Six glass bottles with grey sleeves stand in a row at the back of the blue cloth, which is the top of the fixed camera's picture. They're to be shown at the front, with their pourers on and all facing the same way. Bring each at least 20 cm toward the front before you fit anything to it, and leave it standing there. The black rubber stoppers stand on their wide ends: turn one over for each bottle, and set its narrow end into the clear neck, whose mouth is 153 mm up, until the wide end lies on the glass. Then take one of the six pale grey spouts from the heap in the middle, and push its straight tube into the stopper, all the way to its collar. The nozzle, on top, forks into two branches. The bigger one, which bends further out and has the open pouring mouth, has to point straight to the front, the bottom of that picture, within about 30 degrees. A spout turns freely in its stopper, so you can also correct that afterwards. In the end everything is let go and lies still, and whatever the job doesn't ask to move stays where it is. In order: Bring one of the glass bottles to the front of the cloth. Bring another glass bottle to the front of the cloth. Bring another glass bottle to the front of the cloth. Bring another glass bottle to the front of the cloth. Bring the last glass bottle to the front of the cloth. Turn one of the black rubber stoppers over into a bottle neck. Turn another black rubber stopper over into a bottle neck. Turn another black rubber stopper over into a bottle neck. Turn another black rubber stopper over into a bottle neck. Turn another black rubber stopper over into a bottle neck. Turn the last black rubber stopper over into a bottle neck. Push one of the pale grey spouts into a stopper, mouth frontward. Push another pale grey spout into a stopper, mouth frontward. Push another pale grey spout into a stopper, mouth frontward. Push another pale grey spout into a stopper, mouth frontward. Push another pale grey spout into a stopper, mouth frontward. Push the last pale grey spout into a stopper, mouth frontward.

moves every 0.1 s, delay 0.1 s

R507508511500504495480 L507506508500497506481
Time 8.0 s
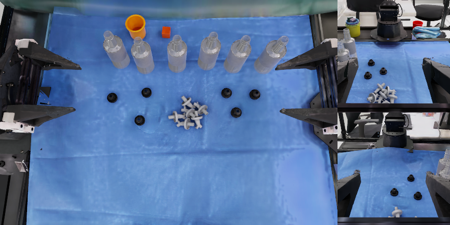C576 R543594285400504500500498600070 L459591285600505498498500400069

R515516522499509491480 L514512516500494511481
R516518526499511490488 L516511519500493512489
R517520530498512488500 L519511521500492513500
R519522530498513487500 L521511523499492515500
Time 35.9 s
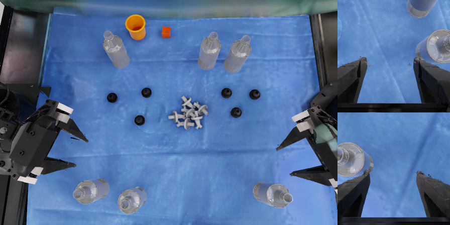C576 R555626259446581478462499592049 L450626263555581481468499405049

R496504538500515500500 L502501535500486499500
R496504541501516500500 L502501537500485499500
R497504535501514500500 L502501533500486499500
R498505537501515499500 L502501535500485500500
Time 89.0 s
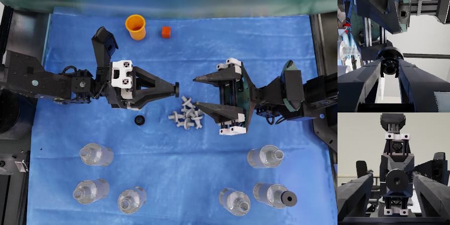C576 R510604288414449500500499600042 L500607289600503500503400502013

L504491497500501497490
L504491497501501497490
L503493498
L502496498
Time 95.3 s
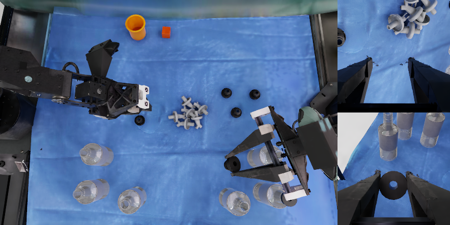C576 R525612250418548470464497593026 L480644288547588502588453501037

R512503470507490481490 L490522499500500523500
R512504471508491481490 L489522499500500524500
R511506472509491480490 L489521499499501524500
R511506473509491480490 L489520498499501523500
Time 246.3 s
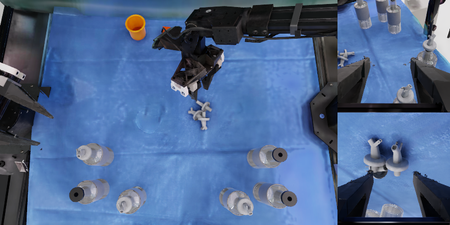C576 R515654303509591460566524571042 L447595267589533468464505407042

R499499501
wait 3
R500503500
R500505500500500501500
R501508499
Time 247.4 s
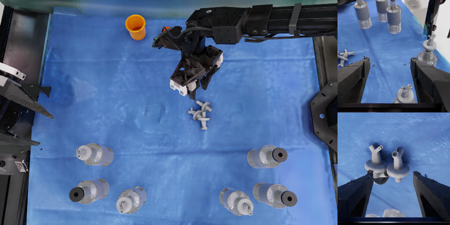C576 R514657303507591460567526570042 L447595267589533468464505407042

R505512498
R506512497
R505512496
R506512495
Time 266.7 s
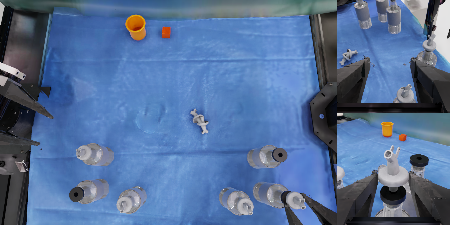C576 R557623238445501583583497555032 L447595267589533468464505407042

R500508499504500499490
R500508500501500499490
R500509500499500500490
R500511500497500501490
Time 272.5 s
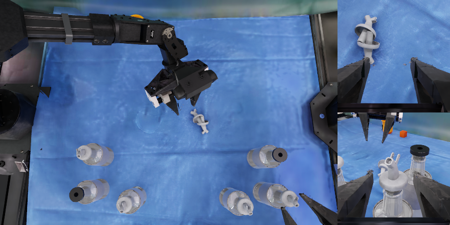C576 R558626237444502583583498556042 L509651290522581445413491452042

L514505505497506497500
L512502504497505497500
L509499501498504497500
L507498501498503497500
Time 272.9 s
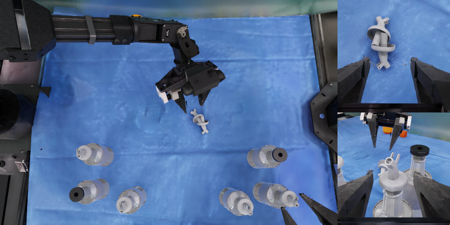C576 R558626237444502583583498556042 L513654291521579443410492457042

L506496501498503497500
L505496501498503498500
L505496502498503497500
L506496501499503497500
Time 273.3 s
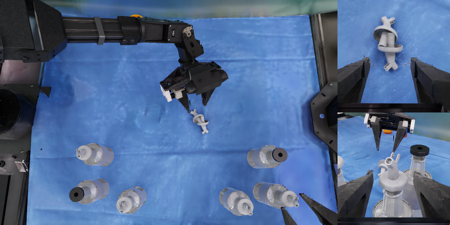C576 R558626237444502583583498556042 L515657292520578441408493460042

L504495500499502498500
L502492500
L501491499
L500491499
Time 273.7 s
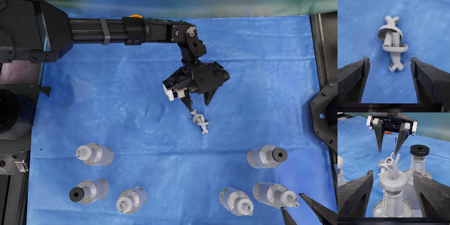C576 R558626237444502583583498556042 L516657292519578440408493461042

L500491499
L500491499
L500491499
L501491500
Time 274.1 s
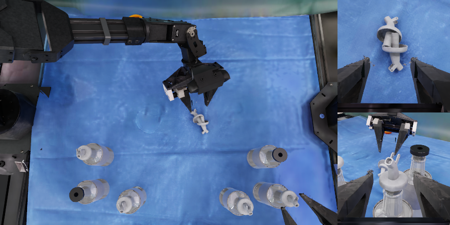C576 R558626237444502583583498556042 L516657292519578440408493462042

L501491500
L500493500
L501495501
hold
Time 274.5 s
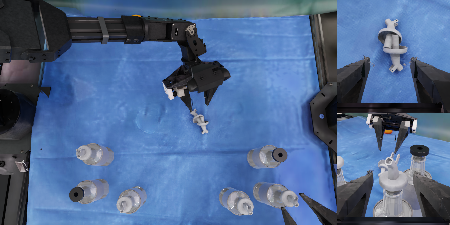C576 R558626237444502583583498556042 L516655292520577440408494462042

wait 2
L499503499
L499506497499501500500
L499508496
L499511496
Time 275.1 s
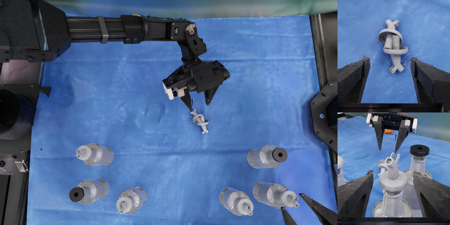C576 R558626237444502583583498556042 L516655292521577440407495462042

L498514495499501502500
L497517494498502502500
L496519493498502502500
L496520492499502503500
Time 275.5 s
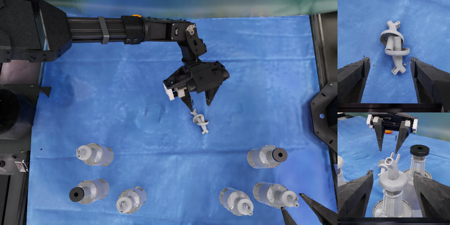C576 R558626237444502583583498556042 L517656291521576439407496463042

L497520491499501503500
L497520491499501503500
L497520489499501503500
L497519489499501503500
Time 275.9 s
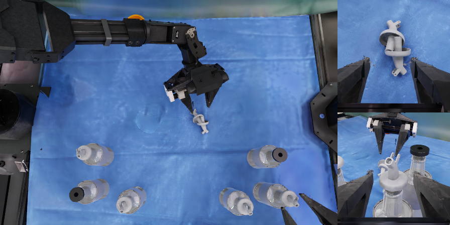C576 R558626237444502583583498556042 L517658291521576439407496463042

L497520488499501503500
L497520489499501503500
L497519490499501504500
L497518490499501503500
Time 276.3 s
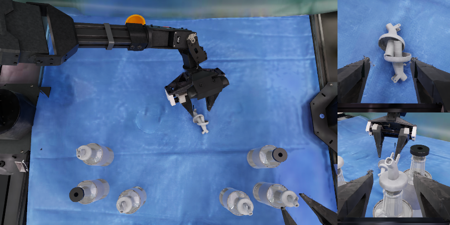C576 R558626237444502583583498556042 L518661289521576438407496463042

L498518490499501503500
L498518489500501503500
L497516491500501503500
L497513493
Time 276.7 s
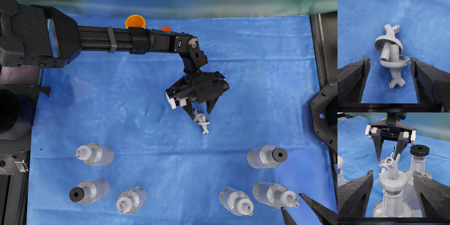C576 R558626237445502583583498556042 L518663287521576439407496464042

L496513494499501503500
L496513495499501503500
L496512495499501503500
L496511495
L497508496
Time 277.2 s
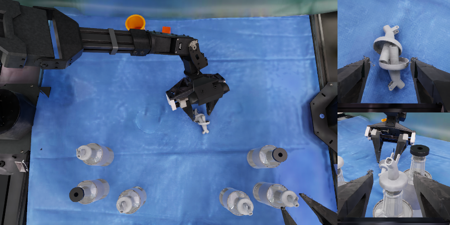C576 R558626237445502583583498555042 L518664287520576438407495464042

L498505497
L499503499
hold
hold
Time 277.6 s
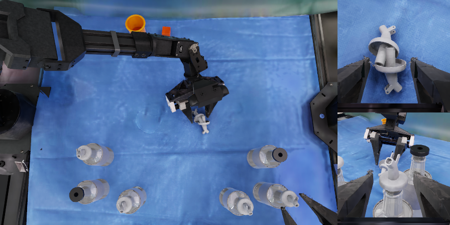C576 R558626237445502583583498555042 L517666286518576438407493464042

hold
hold
L500500500500500500460
L500500500500500500460
L500500500500500500470
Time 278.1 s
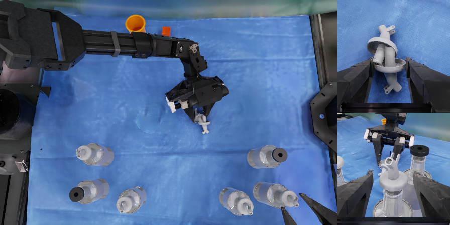C576 R558626237445502583583498555042 L517666286518576438407493465031

L500500500500500500470
L500500500500500500470
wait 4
L499499501
L498498503
L493495505
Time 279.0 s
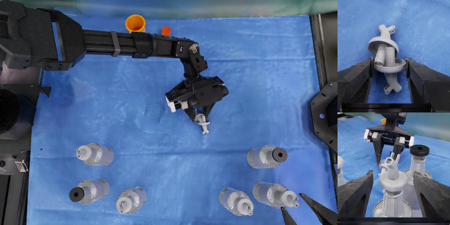C576 R558626237445502583583498555042 L517666286518576438407493465031

L490492508
L489484508
L491475509
L495460508
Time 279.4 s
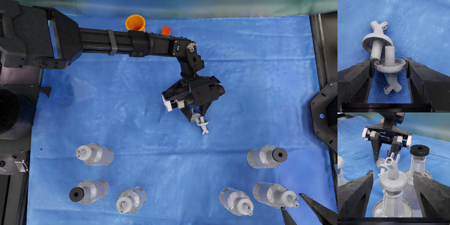C576 R558626237445502583583498555042 L514664287516576437406492466031

L498451507
L499454506501498498490
L501461505501498497490
L503473505501499497490
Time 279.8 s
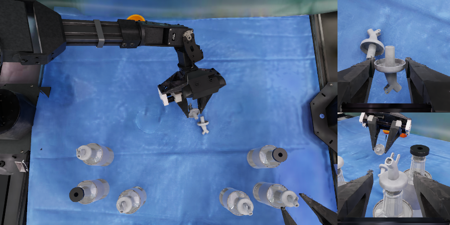C576 R558626237445502583583498555042 L512652287516576437407491465031

L503482505501499497490
L503487506501499497490
L503488505501499497490
L503488505501499497490
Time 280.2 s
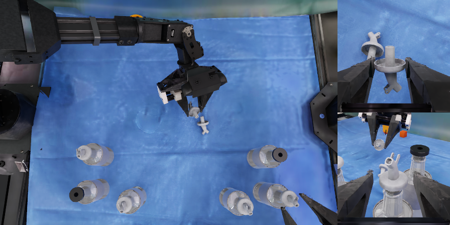C576 R558626237445502583583498555042 L512650287516576437407491465031

L503488505501499497490
L502491505
L502495503
L501497502
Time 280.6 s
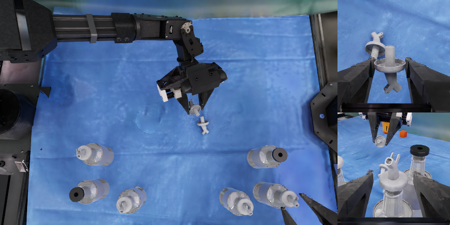C576 R558626237445502583583498555042 L513648288518576438407493465031

hold
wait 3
L490486491505505502490
L479472482511510504490
L472463474516513506490
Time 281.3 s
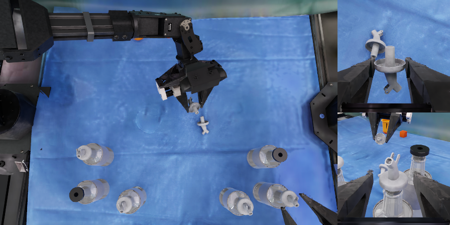C576 R558626237445502583583498555042 L510643288516580442406494467031

L470464468517515506490
L469469471518514506490
L470472475519513506490
L471474477520512505490
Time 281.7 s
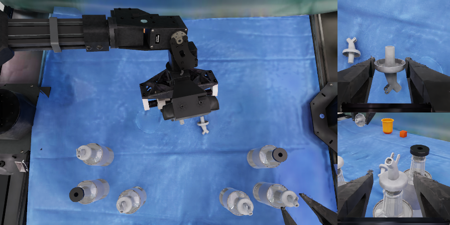C576 R558626237445502583583498555042 L499629277501592461402493482031

L472476476520511505490
L472479477521510505490
L472481477521510504490
L473483478522510503490
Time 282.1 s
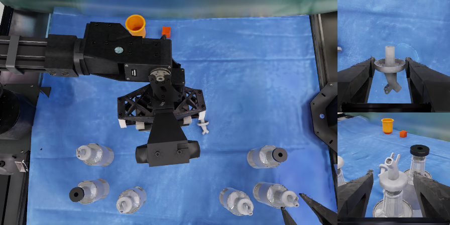C576 R558626237445502583583498555042 L490621270493598482401491490031

L474484479522509503490
L475488479522509503490
L475490480522508502490
L476492481523508501490
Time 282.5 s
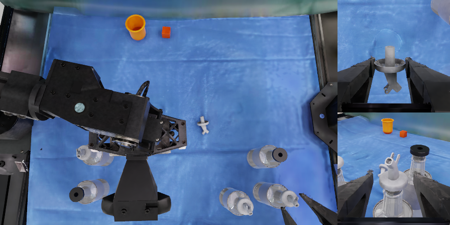C576 R558626237445502583583498555042 L481615263490599508401490497031

L476494481523508500490
L476498481523508500490
L476500483523508500490
L477503484524508500490
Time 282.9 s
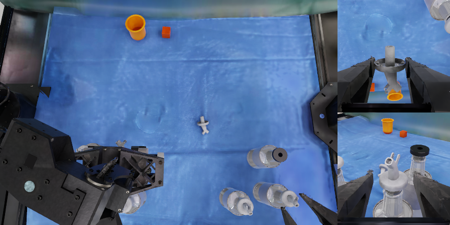C576 R558626237445502583583498555042 L473612256493594532400492503031

L478504485525508499490
L479506485525508499490
L480508485525508498490
L481511486525508498490
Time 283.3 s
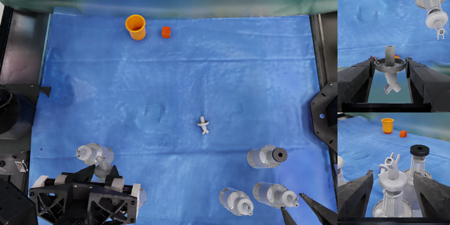C576 R558626237445502583583498555042 L466610251500584555401495509031

L482512486525508497490
L483513486526508496490
L484513486526508496490
L485513487525509495490
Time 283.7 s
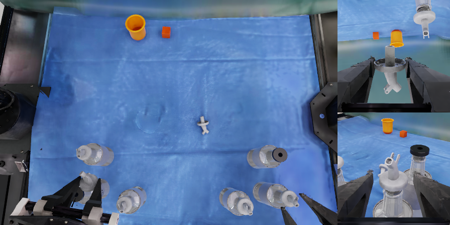C576 R558626237445502583583498555042 L460611245510568573401497516031

L485513488525509494490
L486513487525510494490
L486513487525510493490
L487516490522508494490
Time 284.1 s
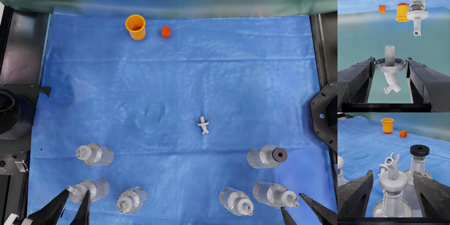C576 R558626237445502583583498555042 L455614241522548585403500525031

L489516494518507495490
L492516497514505496490
L494514498512504497490
L495513499510503499490
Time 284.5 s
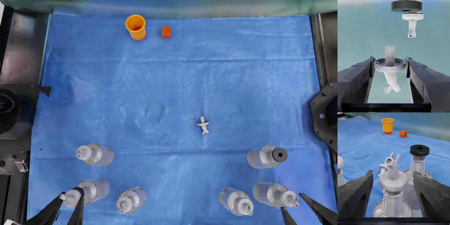C576 R558626237445502583583498555042 L452617240528536589404501529031

L496512500508503499490
L496513501507503499490
L496514501506503499490
L497513500506503500490
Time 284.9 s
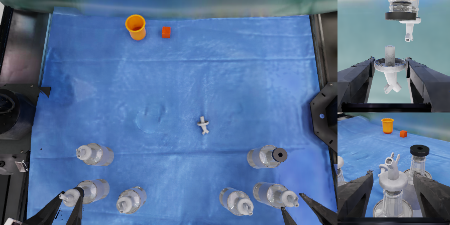C576 R558626237445502583583498555042 L450619240529534590405501530031

L498511500506502500490
L498509500506502500490
L499508500506502500490
L499507499506502500490
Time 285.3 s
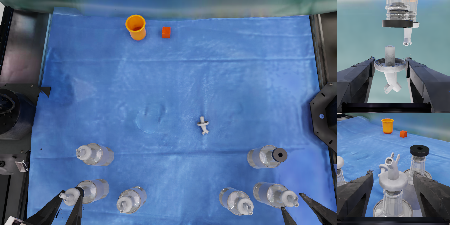C576 R558626237445502583583498555042 L450620240529533590405501531031

L499507499505502500490
L499506499505502500490
L499504500505502500490
L500502500503501500490
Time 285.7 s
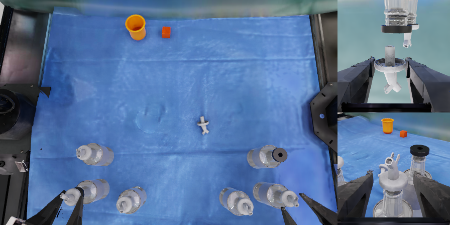C576 R558626237445502583583498555042 L450622240531530590405500532031

hold
hold
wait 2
L498503501
L497505502
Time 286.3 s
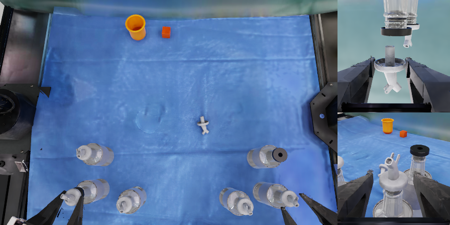C576 R558626237445502583583498555042 L450622240531529591405500532031

L496505502
L496506501
L496505500
L497504500
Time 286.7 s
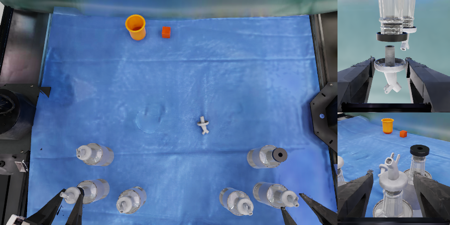C576 R558626237445502583583498555042 L448624241531529591405500532031

L498503500
L499502500
L499502500
hold
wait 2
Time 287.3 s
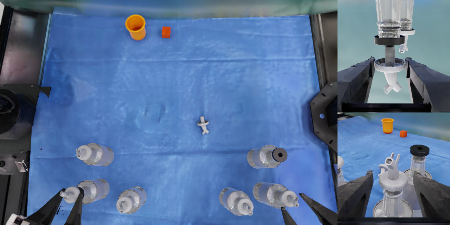C576 R558626237445502583583498555042 L448624241531529591405499532031

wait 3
L500500499
L500501499
L500504499502500500490
L500506499503500501490
L500507499
L500505499
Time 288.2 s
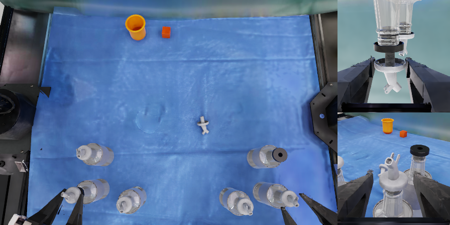C576 R558626237445502583583498555042 L448626240531527591405498532031

L500505500
L500507500499500499490
L500508501497500499490
L500507501
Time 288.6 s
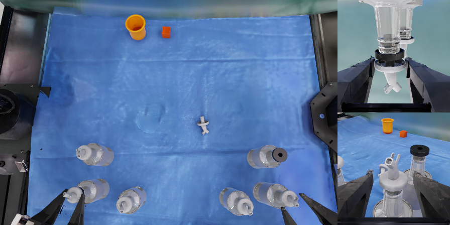C576 R558626237445502583583498555042 L448629240531528591405499532031

L500507501
L500507501
L500508500
L501505500
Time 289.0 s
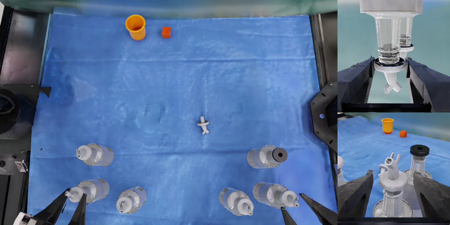C576 R558626237445502583583498555042 L448631240531529591405500532031

L501503501
L500503501
L500503501
L500503501
L500503501
L500503501
L501503500
L500502501500500500514
L500502501499500500513
L500500499499500500511
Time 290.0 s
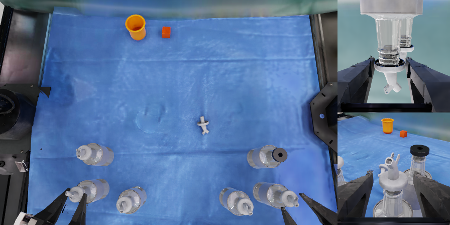C576 R558626237445502583583498555042 L448631240531529591405500533041

L500497498
L498486493
L497476487
L496469485494500501500
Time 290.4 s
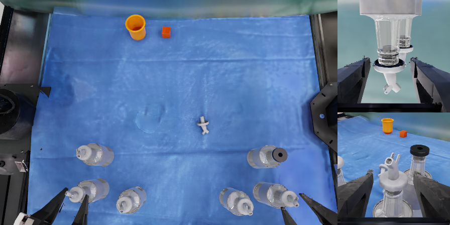C576 R558626237445502583583498555042 L447629239530528591405499532042

L497465486489500502500
L499468493482499504500
L501473497478498505500
L502478500476498506500
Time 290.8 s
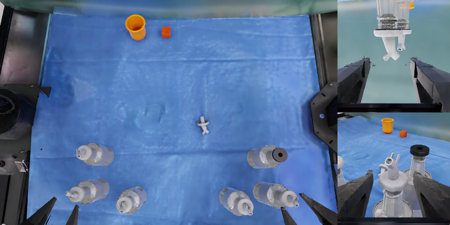C576 R558626237445502583583498555042 L446621236529543586405498532042

L504480502475498506500
L504482502475499506500
L504482501475499506500
L504484501475500506500
